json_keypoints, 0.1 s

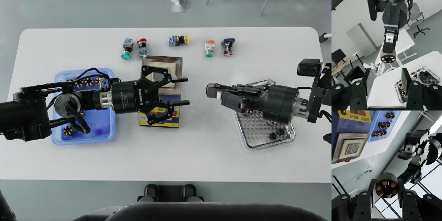R 339 -98 327, 36 84 -41, -48 55 69, 34. L 340 -25 320, 14 -99 -4, -84 -10 -53, 51. Camera 135 1 859, 28 3 -96, 2 -100 -3
{"right": {"points": [295.7, -198.1, 377.0, 351.6, -112.3, 308.9, 325.9, -83.0, 345.8]}, "left": {"points": [322.9, 94.0, 324.8, 309.7, -28.1, 300.7, 369.6, -21.4, 338.3]}}

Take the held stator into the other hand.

{"right": {"points": [293.2, -175.2, 385.2, 345.2, -81.5, 327.3, 323.8, -60.8, 356.7]}, "left": {"points": [321.2, 82.0, 331.3, 305.9, -40.8, 312.3, 365.7, -33.4, 350.4]}}
